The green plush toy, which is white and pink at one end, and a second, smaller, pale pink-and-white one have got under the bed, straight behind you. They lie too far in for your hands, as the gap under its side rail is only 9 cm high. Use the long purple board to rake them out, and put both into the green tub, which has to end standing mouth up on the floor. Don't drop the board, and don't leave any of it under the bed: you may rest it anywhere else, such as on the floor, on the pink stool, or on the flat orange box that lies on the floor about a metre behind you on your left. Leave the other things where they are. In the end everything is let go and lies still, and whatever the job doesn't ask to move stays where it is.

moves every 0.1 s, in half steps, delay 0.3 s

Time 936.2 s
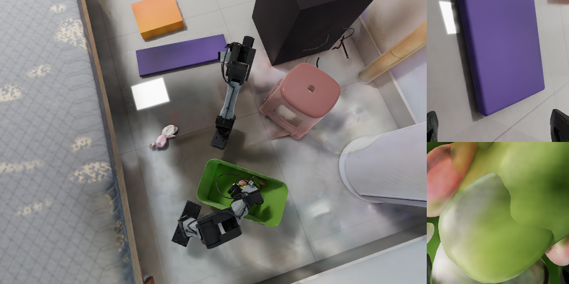C579 R541788228512598515573501432098 L520767434450568554497437577086

R525390516505500490500
R550358531511498479500
R544346539513498478500
R526350542514498480500
R503356550512498485500
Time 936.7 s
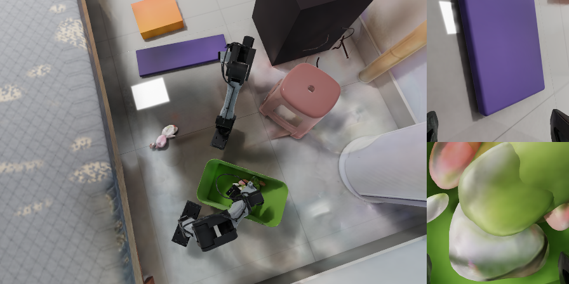C579 R538780227506599512573503432098 L520767434450568554497437577086

R483360559509496490500
R465370568506496493500
R453378569504498494500
R449398565502498495500
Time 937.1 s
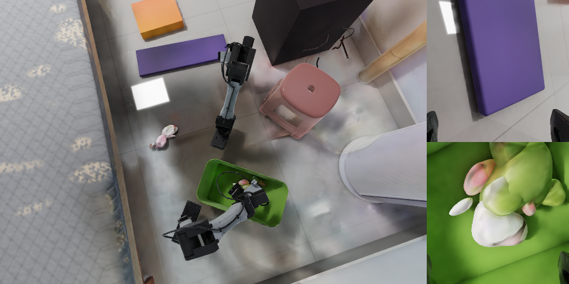C579 R538757232509599514575502434098 L520767434450568554497437577086

R452416560504500494500
R454430553502502495500
R447438552502502495500
R445442554504500494500
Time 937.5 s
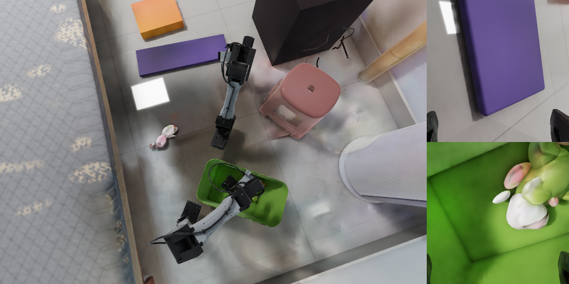C579 R529744240506599513578504437098 L520767434450568554497437577086

R443444555504500494500
R440450556504502494500
R438456557504502494500
R435460556504502494500
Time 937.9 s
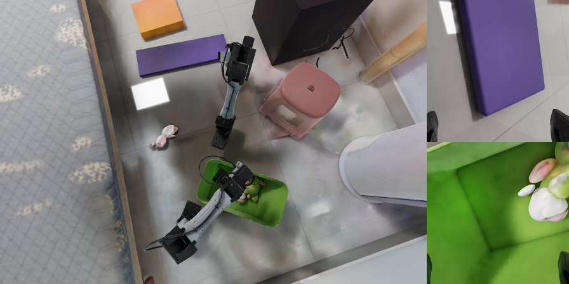C579 R518739247503600509580504440098 L520767434450568554497437577086

R435462556504502494500
R435468556505502496500
R435474554505504496500
R433480555501504497500
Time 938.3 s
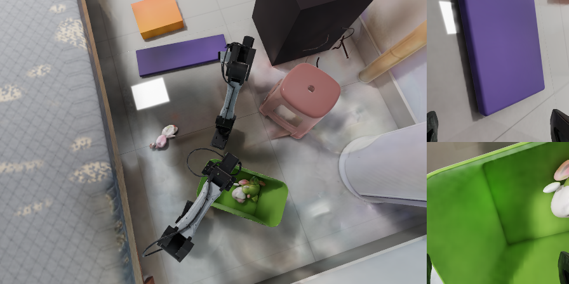C579 R506736255502600507582502443098 L520767434450568554497437577086

R431486555499502498500
R433490556
R433490556499502498500
R432490559
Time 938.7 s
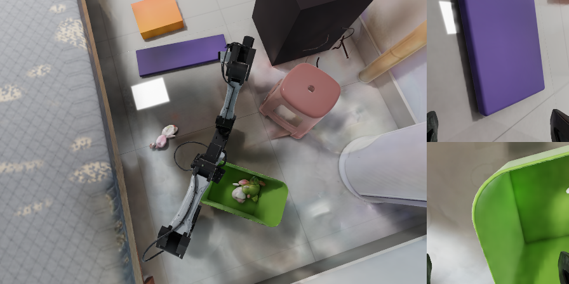C579 R494733263502600507584502446098 L520767434450568554497437577086

R433490561499502498500
R432494559499502498496
R432494559499502498500
R431496557499502498500
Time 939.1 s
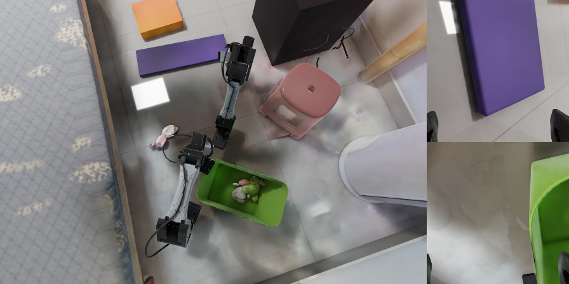C579 R481734273502600504586500449098 L520767434450568554497437577086

R430498558500500500500
R428502559500500500500
R427504557
R426508555500500500500
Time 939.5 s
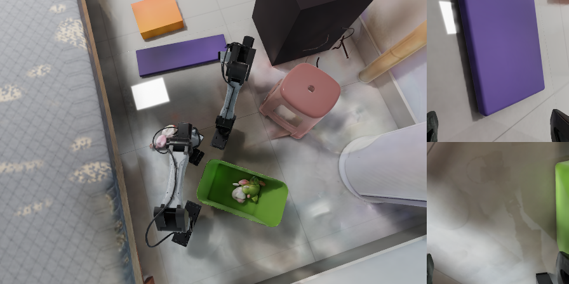C579 R471735280502600502587499451095 L520767434450568554497437577086

R426510553500500500500
R426510553500500500500
R422514550500500500500
R420516549500500500500
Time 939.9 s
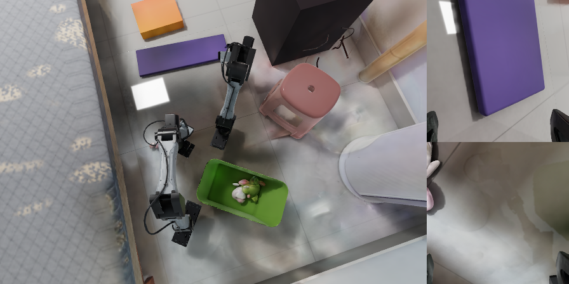C579 R460737289502600500588498453095 L520767434450568554497437577086

R420518544
R420524542501500502500
R418526539
R418526537501500502500
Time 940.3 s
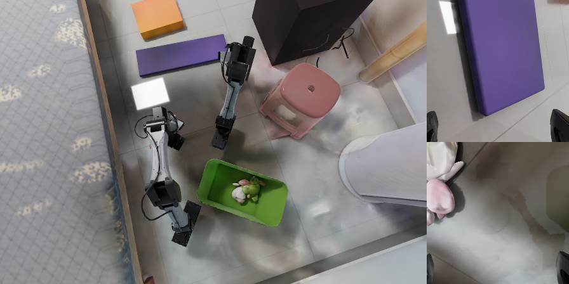C579 R449741297502600498589497455095 L520767434450568554497437577086

R416532533501500504500
R421536529
R429534522501500504500
R446522516
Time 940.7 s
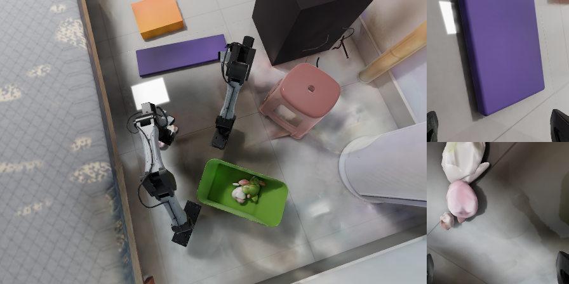C579 R437746303503600497590497457095 L520767434450568554497437577086

R459524509
R469524507
R472528506
R472530504
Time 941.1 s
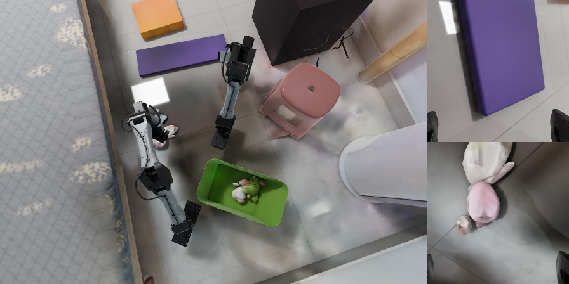C579 R428752307502600497591497458095 L520767434450568554497437577086

R472528500
R475530496
R477532496
R479532495
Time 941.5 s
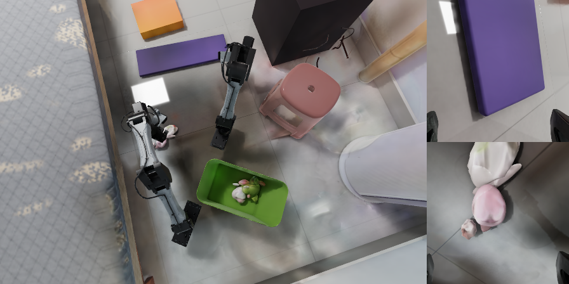C579 R426755308502600499590498457095 L520767434450568554497437577086

R478532493
R479528490
R481522490
R484520491
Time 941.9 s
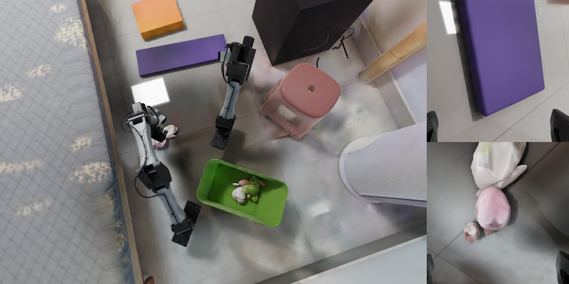C579 R425758309502600499590498457095 L520767434450568554497437577086

R484518491
R484516491
R484516491
R486514492
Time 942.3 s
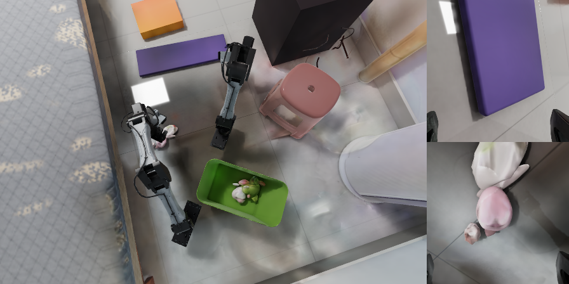C579 R425759309502600499590498457095 L520767434450568554497437577086

R492510495
R497504499
hold
hold
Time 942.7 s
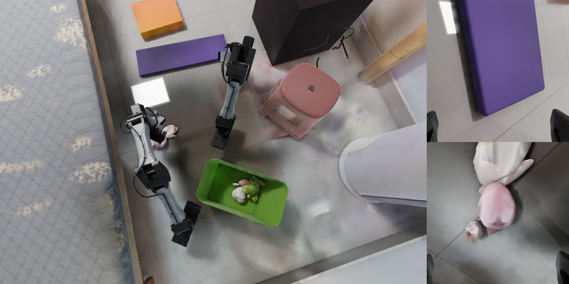C579 R423761307501600497590498457095 L520767434450568554497437577086

hold
R501528502500498500500
R501556504
R503576497497496499500
R505582492496496500500
R505576492
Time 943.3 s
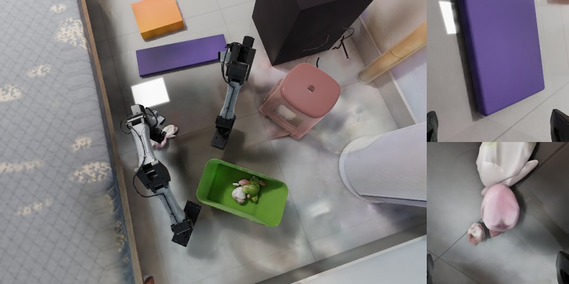C579 R422763309501600499590499457094 L520767434450568554497437577086

R506570493
R507562495
R507560495
R507552495
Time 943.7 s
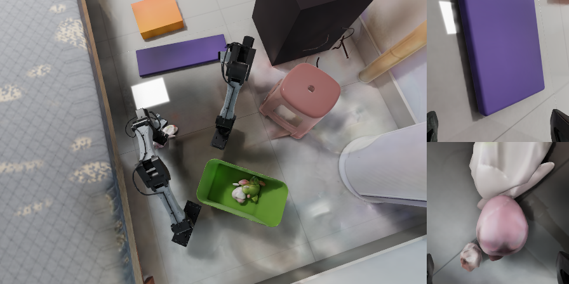C579 R422777308500600499590499457094 L520767434450568554497437577086

R505548496
R506544498
R506542498
R505528496499496498495
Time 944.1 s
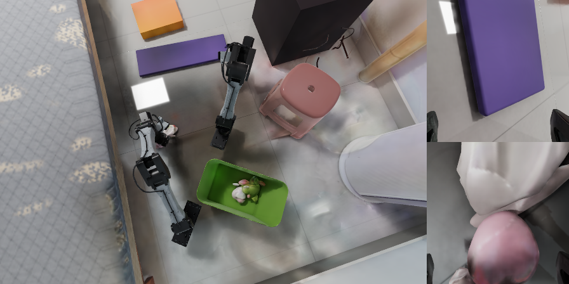C579 R422787308500600498590499457094 L520767434450568554497437577086

R507512495499496498495
R506502500499496498493
R503498503500496500495
R503496503
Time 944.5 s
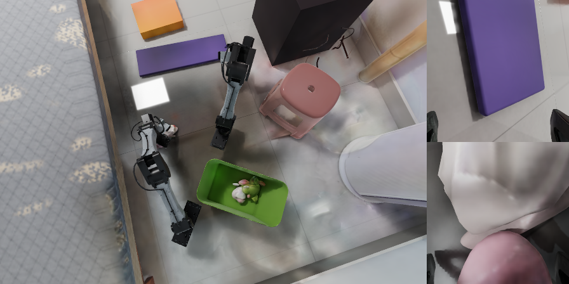C579 R423793307501600498590498457091 L520767434450568554497437577086

R503496503
R503496503
R503496503
R501496504502500499495
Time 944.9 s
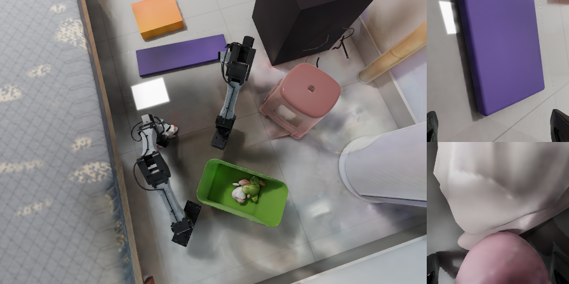C579 R423793307501600497591498458086 L520767434450568554497437577086

R501496504502500499495
R501496502500500500492
R501496502500500500492
R500496504502500499492
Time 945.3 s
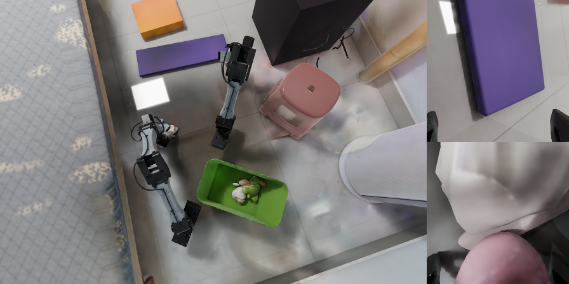C579 R423793307501600497591498459083 L520767434450568554497437577086

R500498504502500499492
R500496504502500499492
R500496504502500499492
R500498504502500499492
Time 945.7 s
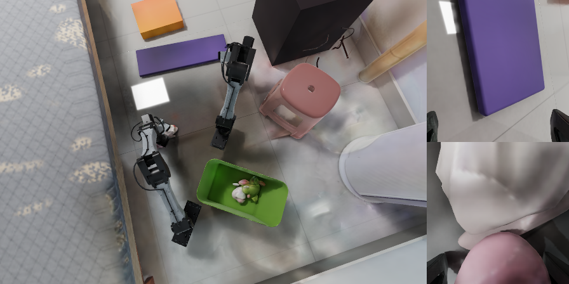C579 R423793307501600497591498459071 L520767434450568554497437577086

R500498504502500499492
R501496504502500499492
R501498504502500499492
R501498504502500499492
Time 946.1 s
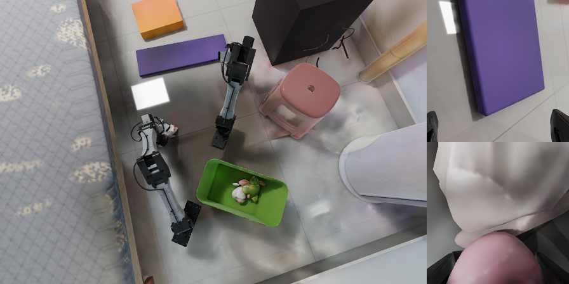C579 R423793307501600497591498459060 L520767434450568554497437577086

R501498502500500500492
R501498502500500500492
R499498503500500500492
R498500501500500500492
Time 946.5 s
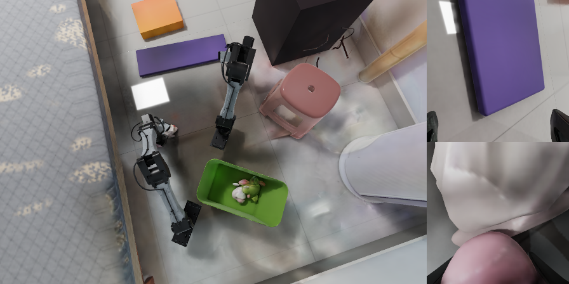C579 R423793307501600498591498459048 L520767434450568554497437577086

R500500500500500500495
R501502497500500500495
R501476497500500500506
R502452495
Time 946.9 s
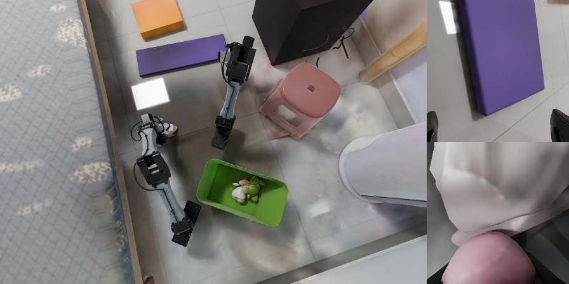C579 R423793308501600499591499459045 L520767434450568554497437577086

R499420498
R495390510
R490362525513500506500
R486344533517500506500
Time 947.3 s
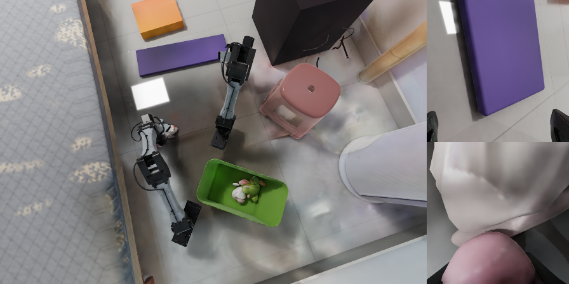C579 R424792305502600494591495459045 L520767434450568554497437577086

R488376530517500506500
R490418525515500505500
R494452513510500505500
R498464505505500502500
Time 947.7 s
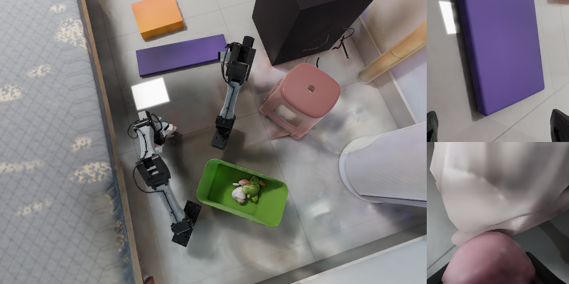C579 R424779305503600493591494459045 L520767434450568554497437577086

R498466505505500502500
R496464508506500504500
R495466510508500504500
R495468508508500504500
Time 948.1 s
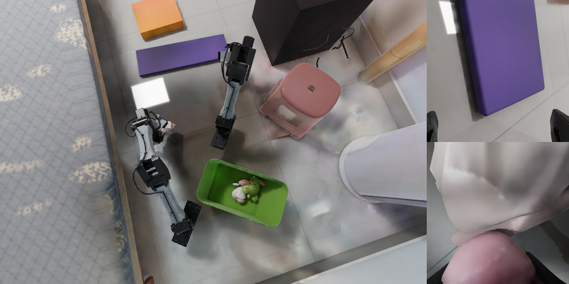C579 R423775307502600495591496459045 L520767434450568554497437577086

R496478506
R499492503
R499506498
R500510496
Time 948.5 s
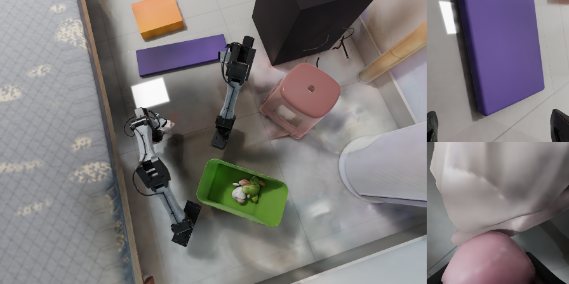C579 R423771308501600498591498459045 L520767434450568554497437577086

R501510497
R502510495
R500510496
R500510494
R500510496
R502510495
R502510495
R502510495
R502508495
R500508496
R499506498
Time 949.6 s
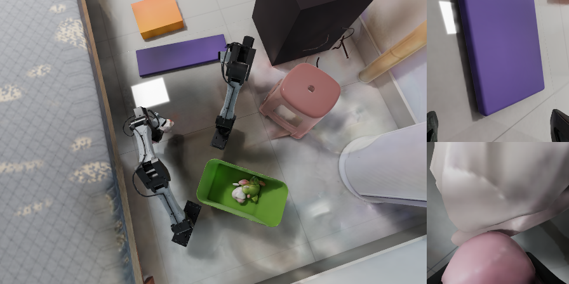C579 R423769308501600499591499459045 L520767434450568554497437577086

R499506498
R499506498
R524478478496506500500
R549448459496510500500
R564414449501512502500
R571376461510516505500
R572368463515518507500
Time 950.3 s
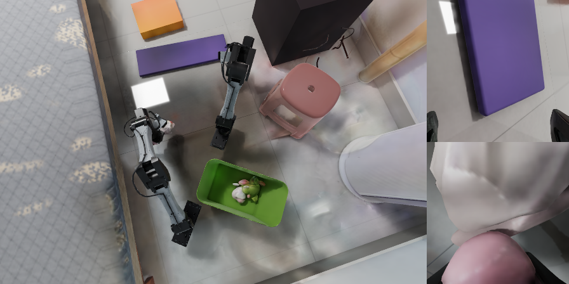C579 R424772304502600494591495459045 L520767434450568554497437577086

R570384453513516506500
R572404440508516504500
R575414436506516504500
R570424440506512504500
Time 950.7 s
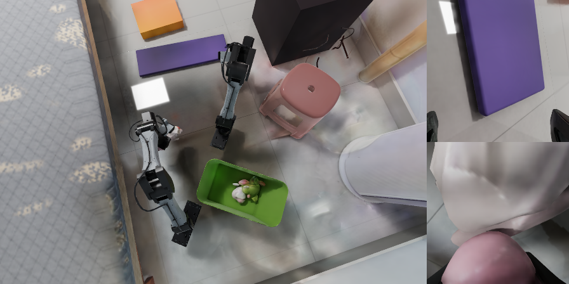C579 R436757295502600494588496452045 L520767434450568554497437577086

R566432448508510504500
R556442454508506504500
R557448453507506502500
R561452452507504502500
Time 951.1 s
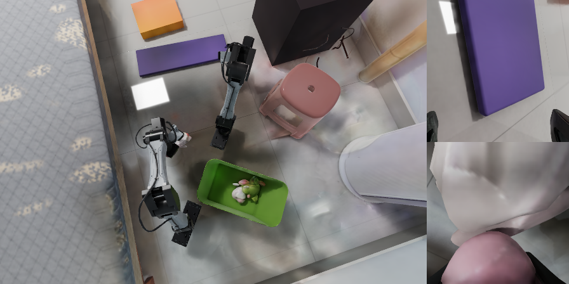C579 R448746285500600496583497445045 L520767434450568554497437577086

R561454452507504502500
R564458455507502502500
R566460454507500502500
R564464455507500502500
